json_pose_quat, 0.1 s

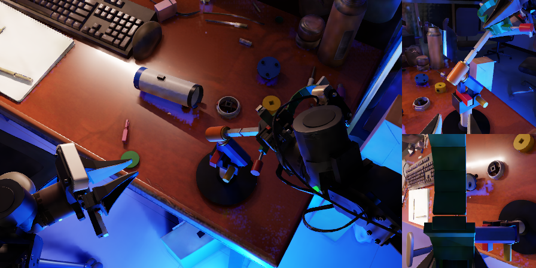R 346 -87 265, 72 36 -60, -31 -61 -73, 28. L 289 141 229, 48 -88 -1, -88 -48 1, 23. Camera 2 -4 879, 48 4 -88, 2 -100 -3
{"right": {"position": [0.346, -0.087, 0.265], "rotation": [0.323, -0.841, 0.302, -0.312], "gripper": 0.028}, "left": {"position": [0.289, 0.141, 0.229], "rotation": [0.365, 0.612, -0.359, 0.603], "gripper": 0.023}}

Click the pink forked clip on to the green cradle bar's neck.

{"right": {"position": [0.347, -0.084, 0.263], "rotation": [0.327, -0.841, 0.300, -0.309], "gripper": 0.000}, "left": {"position": [0.293, 0.143, 0.232], "rotation": [0.355, 0.614, -0.352, 0.610], "gripper": 0.024}}
